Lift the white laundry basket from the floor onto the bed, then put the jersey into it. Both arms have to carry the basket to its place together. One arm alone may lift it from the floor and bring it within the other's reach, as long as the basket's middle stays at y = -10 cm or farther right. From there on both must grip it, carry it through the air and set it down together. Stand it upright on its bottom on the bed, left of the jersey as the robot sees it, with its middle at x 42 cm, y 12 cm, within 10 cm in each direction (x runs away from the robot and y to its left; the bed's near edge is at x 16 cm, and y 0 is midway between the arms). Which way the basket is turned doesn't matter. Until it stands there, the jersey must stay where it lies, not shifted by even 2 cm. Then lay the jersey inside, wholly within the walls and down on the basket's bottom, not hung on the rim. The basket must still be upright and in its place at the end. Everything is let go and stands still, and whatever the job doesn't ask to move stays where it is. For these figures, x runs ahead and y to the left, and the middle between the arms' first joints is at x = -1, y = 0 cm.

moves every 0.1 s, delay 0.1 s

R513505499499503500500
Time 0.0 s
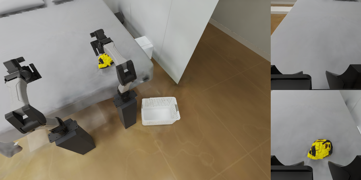C558 R437685450462566565586499551075 L329685386460565565585500552072

R525510498498506501500
R537516496497510501500
R542525492494510500500
R541530492493510500500
R540532490492510500500
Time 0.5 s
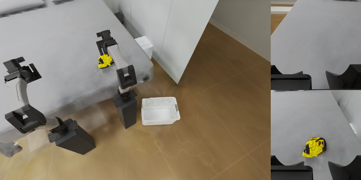C558 R449686450469564570592501540075 L329685386460565565585500552072

R539532489492509500500
R539531488493509500500
R529527489493506499500
R528528488493506499500
R531530487493507500500
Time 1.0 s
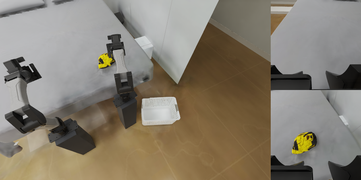C558 R464692448479567572597504525075 L329685386460565565585500552072

R538535484492509500500
R528529487493506500500
R527528486494506500500
R529530485494507500500
R535533483494509500500
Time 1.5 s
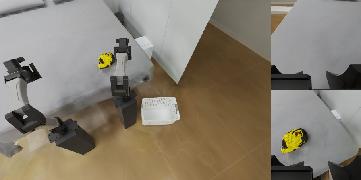C558 R478699445489570571599506510075 L329685386460565565585500552072

R526528487494506501500
R525528486494506501500
R527529485495507501500
R532533482494510501500
R524529484494507501500
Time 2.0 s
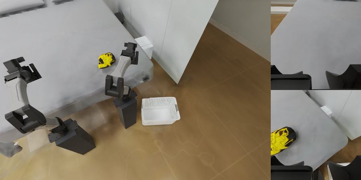C558 R492706441500572570600507494075 L329685386460565565585500552072

R523529483495506502500
R525530482495507502500
R530535479494509502500
R520530483495506502500
R520532481494506503500
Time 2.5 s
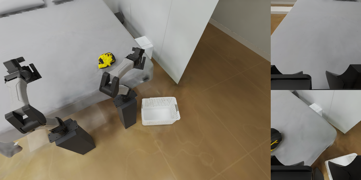C558 R505713435511573568597507478075 L329685386460565565585500552072

R522535479494507504500
R527539476493510504500
R517534480494506504500
R515534479494506504500
R517536477495507504500
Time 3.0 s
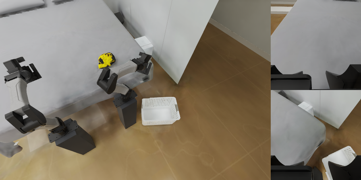C558 R517720430520574564593507464075 L329685386460565565585500552072

R521541473494509505500
R512536477494506506500
R511536477495506505500
R513536477496507505500
R516542472495510506500
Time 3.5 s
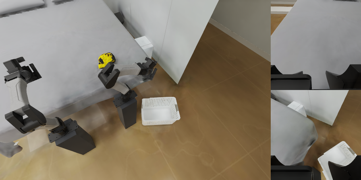C558 R528728423529575560587506451075 L329685386460565565585500552072

R507537476495507506500
R505537475496507506500
R508537473496508505500
R511542469496510506500
R502537474496507507500
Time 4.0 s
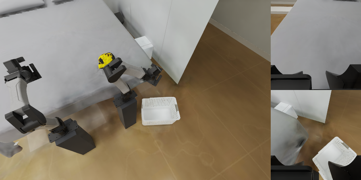C558 R538738415537576554578505438075 L329685386460565565585500552072

R500537474496507507500
R503537473497507506500
R505542469497509506500
R497537474497507507500
R495537475497507507500
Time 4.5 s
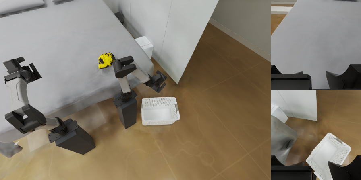C558 R547748405544577547569505427075 L329685386460565565585500552072

R498537473498508506500
R501541468498510507500
R493536474498508508500
R493535476498508507500
R498534474499508504500
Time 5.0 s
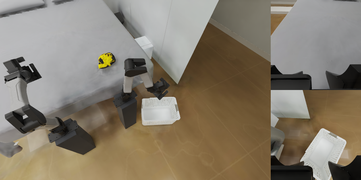C558 R553758395549577540558505419075 L329685386460565565585500552072

R499539468499511505500
R493533475499508506500
R495532477499508505500
R502531475499509502500
R503536469499511503500
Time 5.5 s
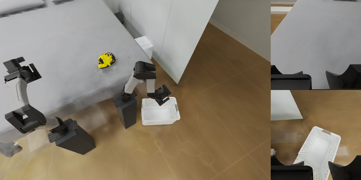C558 R558768385555577533547504412075 L329685386460565565585500552072

R498530476499509504500
R498531476499509503500
R500533474499511502500
R499538469500513503500
R493532476500511504500
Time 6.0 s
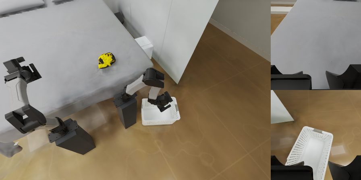C558 R563779374561575525535502406075 L329685386460565565585500552072

R493532476500511504500
R495534475500512502500
R495539470500514502500
R489534477501511504500
R488535479501511504500
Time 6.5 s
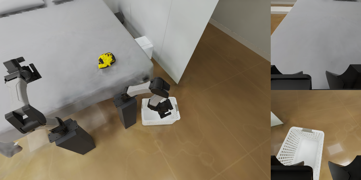C558 R567789363567573515521500402075 L329685386460565565585500552072

R491534481501510502500
R490535481501510502500
R485533485501509503500
R485526490501507504500
R485524494502505504500
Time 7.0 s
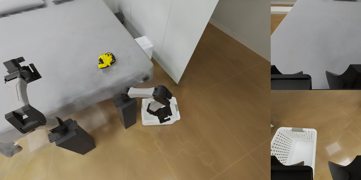C558 R569799356571570507511499401075 L329685386460565565585500552072

R486522496502504504500
R485522498502504504500
R484521500502503505500
R484520500501503505500
R484520499501503504500
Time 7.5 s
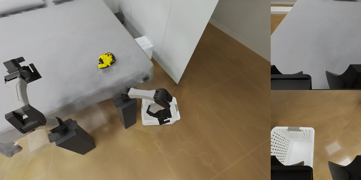C558 R569803354572570505508500400075 L329685386460565565585500552072

R484520499501503504500
R483520500502503505500
R483516501502503505500
R484513501501503505500
R484512501501502504500
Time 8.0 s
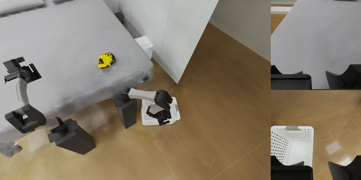C558 R569806353572569505507500400075 L329685386460565565585500552072

R484512501501502504500
R483512501501502505500
R483512502502502505500
R485510502501502504500
R488506502501501503500
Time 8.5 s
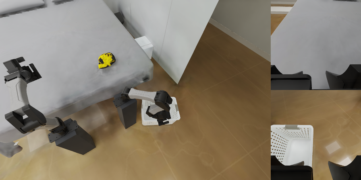C558 R568808353571570504506500400075 L329685386460565565585500552072

R493503501
R498500500
hold
R498500501
hold
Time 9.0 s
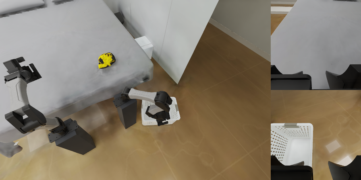C558 R566809353570571504505500400075 L329685386460565565585500552072

hold
hold
hold
R504507507
R507514513
R506528516
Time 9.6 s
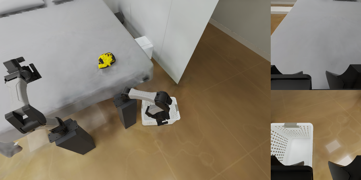C558 R565810353570571503504500400075 L329685386460565565585500552072

R509535516
R509526509
R507523505
R509521502
R509518502
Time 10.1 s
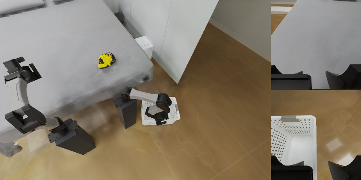C558 R566822357569573504504501400075 L329685386460565565585500552072

R505517503500499500489
R506515504500498499489
R507513503500498499495
R505512504500498500496
R504510504
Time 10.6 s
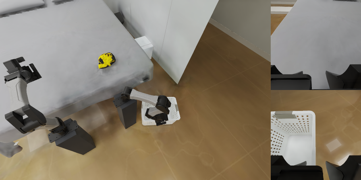C558 R566829357569572503503501400060 L329685386460565565585500552072

R504510504
R503508505
R503508505500499500495
R503509505500499500495
R504508504500498500495
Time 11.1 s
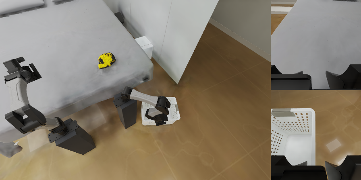C558 R567832357569572503503501400052 L329685386460565565585500552072

R504505504
R505503504
R504502504
R503502504
R503502504
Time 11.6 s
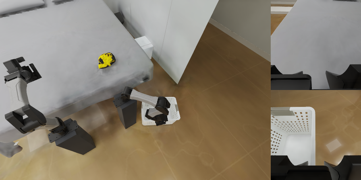C558 R567833357569572503504500400049 L329685386460565565585500552072

R503502504
R502502505
R501501504
R500501503
hold
hold
